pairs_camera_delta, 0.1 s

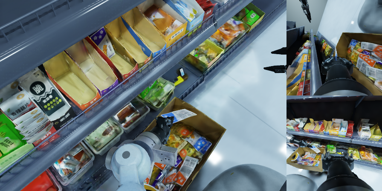R 407 -113 738, -69 -6 73, 53 -72 45, 77. L 103 80 805, 45 -29 84, -2 94 34, 5. Camera 1179, 0 -53 -85

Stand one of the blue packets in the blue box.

R: position x=+0 y=+4 z=+1 rotation rx=-0.4 ry=-0.2 rz=-0.2 grip=-1 | L: position x=+4 y=-6 z=-29 rotation rx=+3.7 ry=+7.8 rz=-9.1 grip=-5
